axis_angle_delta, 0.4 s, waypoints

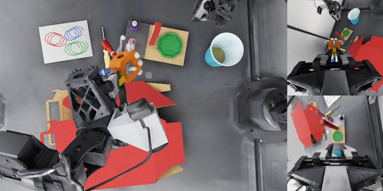R 248 -195 175, -27 46 -85, 90 -20 -39, 23. L 61 3 353, 68 -27 -68, -72 -39 -57, 12. Camera 1 -9 867, 6 -7 -100, -2 -100 7

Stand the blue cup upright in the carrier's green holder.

right position: -3.5 -4.2 0.2; rotation: 0.93 -0.16 0.34 12.9; gripper: 2.4
left position: 1.3 -0.4 0.0; rotation: -0.66 0.49 0.57 3.8; gripper: 0.0
